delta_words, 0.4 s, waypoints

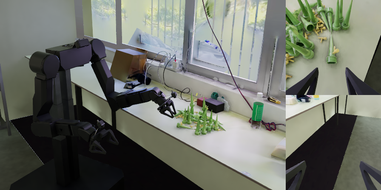R -161 782 1384, 80 34 -49, -53 2 -85, 99. L 179 751 1718, 66 71 -25, -37 1 -93, 49. Base. Camera 829, 0 34 94, 100 0 0

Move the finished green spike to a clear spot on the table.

R right 0 L left 6 down 13 away 5 tipaway 0 open 1 B500500500
